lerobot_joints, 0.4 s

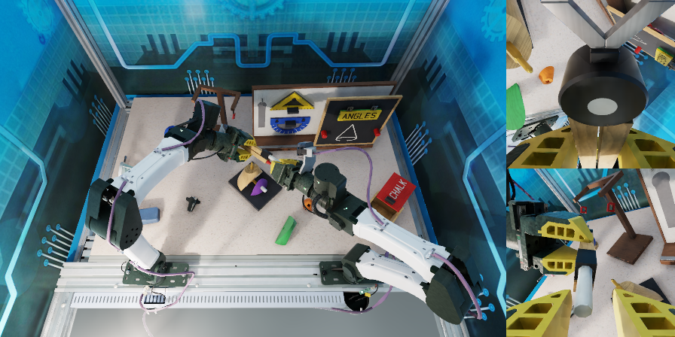R joints 40 54 31 11 -2 33, 261 -73 255, 71 67 -21, 48 -68 -55, 30. L joints -26 94 78 -29 40 -87, 327 7 237, 16 -82 -56, 58 -37 72, 26. Camera -158 -4 961, 50 0 -87, -1 -100 -1
{"right_j1.pos": 40.2, "right_j2.pos": 54.3, "right_j3.pos": 31.4, "right_j4.pos": 11.4, "right_j5.pos": -1.7, "right_j6.pos": 33.0, "right_grip.pos": 32, "left_j1.pos": -25.6, "left_j2.pos": 94.2, "left_j3.pos": 77.7, "left_j4.pos": -29.5, "left_j5.pos": 40.0, "left_j6.pos": -86.5, "left_grip.pos": 28}

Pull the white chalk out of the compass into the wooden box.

{"right_j1.pos": 40.6, "right_j2.pos": 53.2, "right_j3.pos": 33.1, "right_j4.pos": 8.9, "right_j5.pos": -1.0, "right_j6.pos": 35.7, "right_grip.pos": 33, "left_j1.pos": -25.0, "left_j2.pos": 94.7, "left_j3.pos": 78.0, "left_j4.pos": -29.5, "left_j5.pos": 41.2, "left_j6.pos": -85.8, "left_grip.pos": 16}
